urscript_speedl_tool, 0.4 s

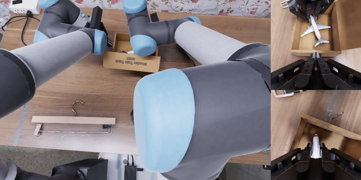R 43 714 443, 16 99 4, 25 0 -97, 16. L -120 672 441, 55 84 -4, -8 1 -100, 1. Camera 748, 0 95 31, 100 0 0

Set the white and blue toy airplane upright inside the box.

speedl(in_tool([0.000, 0.000, 0.000, 0.00, 0.00, 0.00]), a=5) # right
rq_move(255) # right
speedl(in_tool([0.000, 0.000, 0.000, 0.00, 0.00, 0.00]), a=5) # left
rq_move(255) # left
